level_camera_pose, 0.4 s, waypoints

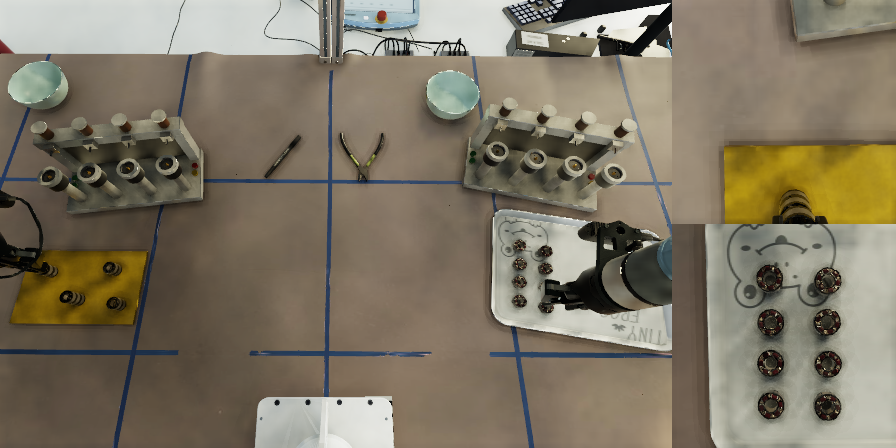R 417 693 107, 0 100 0, 98 0 -19, 39. L -624 742 189, 0 100 0, 100 0 -1, 24. Camera 802, 0 93 35, 100 0 0
R604673277500600500598500481039 L344685297500600500600500499024

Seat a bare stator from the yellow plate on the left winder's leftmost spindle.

R605673277500600500598500481039 L350658329500600499599500510000
